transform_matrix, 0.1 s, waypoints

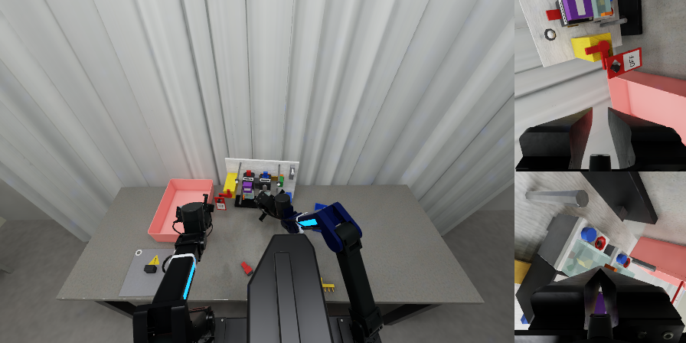R 518 50 164, 79 48 -39, -61 64 -46, 0. L 376 272 302, 87 1 -50, -49 22 -85, 18. Camera -105 74 996, 70 1 -72, -1 -100 -1
right matrix: -0.027 -0.612 0.790 0.518 -0.602 0.641 0.476 0.050 -0.798 -0.463 -0.386 0.164; gripper: 0.000
left matrix: -0.104 -0.486 0.868 0.376 -0.975 0.223 0.008 0.272 -0.197 -0.845 -0.497 0.302; gripper: 0.018

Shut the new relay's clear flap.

right matrix: -0.020 -0.603 0.798 0.515 -0.605 0.642 0.470 0.051 -0.796 -0.473 -0.378 0.164
left matrix: -0.102 -0.484 0.869 0.375 -0.975 0.223 0.010 0.272 -0.199 -0.846 -0.495 0.302; gripper: 0.017
